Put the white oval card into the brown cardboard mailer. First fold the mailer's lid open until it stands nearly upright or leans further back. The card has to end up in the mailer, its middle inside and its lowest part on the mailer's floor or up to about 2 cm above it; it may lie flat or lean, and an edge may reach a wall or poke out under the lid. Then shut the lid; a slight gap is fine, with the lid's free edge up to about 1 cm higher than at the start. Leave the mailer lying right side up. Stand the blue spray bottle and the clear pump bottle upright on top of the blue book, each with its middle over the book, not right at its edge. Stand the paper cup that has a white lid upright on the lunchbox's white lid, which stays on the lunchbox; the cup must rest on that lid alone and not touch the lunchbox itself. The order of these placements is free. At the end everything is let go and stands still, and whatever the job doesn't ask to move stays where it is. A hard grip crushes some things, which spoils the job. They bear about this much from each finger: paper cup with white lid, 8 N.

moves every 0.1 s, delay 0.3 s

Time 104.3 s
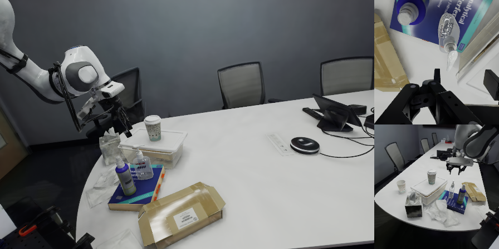C527 R432595419525597505477500597060e376461332

R501501502
R501501502
R501501502
R501501502
R501501502
R501501502
R501501502
R501501502
R501501502
R501501502
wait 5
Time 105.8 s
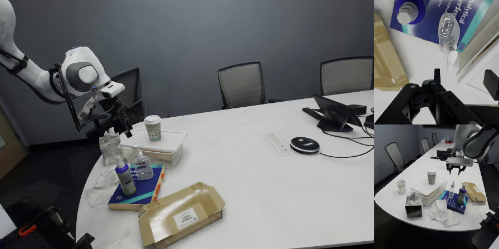C527 R433595419525597505477501597060e376461333

hold
hold
hold
hold
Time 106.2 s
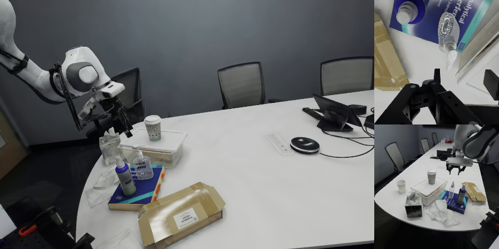C527 R433595419525597505477501597060e376461333

hold
hold
hold
hold
